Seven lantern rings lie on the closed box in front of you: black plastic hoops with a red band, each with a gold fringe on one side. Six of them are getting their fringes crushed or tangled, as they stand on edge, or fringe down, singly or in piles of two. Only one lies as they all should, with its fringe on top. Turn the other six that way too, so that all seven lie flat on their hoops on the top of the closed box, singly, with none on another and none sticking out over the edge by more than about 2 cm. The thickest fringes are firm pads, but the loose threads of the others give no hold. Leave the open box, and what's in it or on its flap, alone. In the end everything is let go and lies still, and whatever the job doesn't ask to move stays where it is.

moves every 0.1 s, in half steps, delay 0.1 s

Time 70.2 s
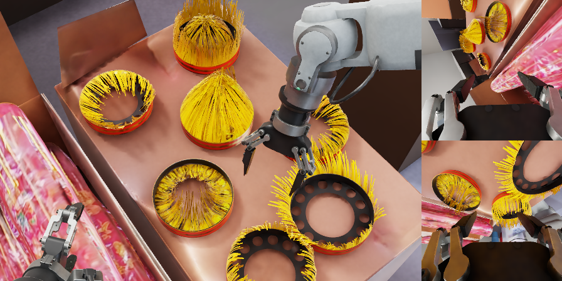C557 R528709358477588459588501453090e625605363 L451689332507562578479577440089e477579216

hold
hold
hold
hold
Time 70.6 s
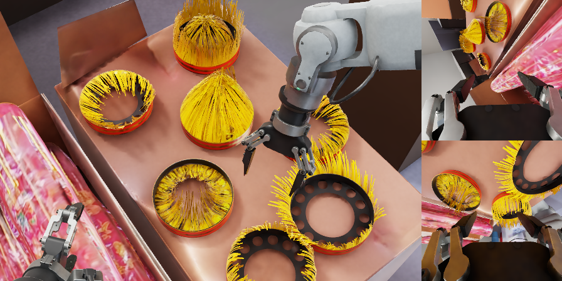C557 R528709358477588459588501453090e625605363 L451689332507562578479577440089e477579216

done
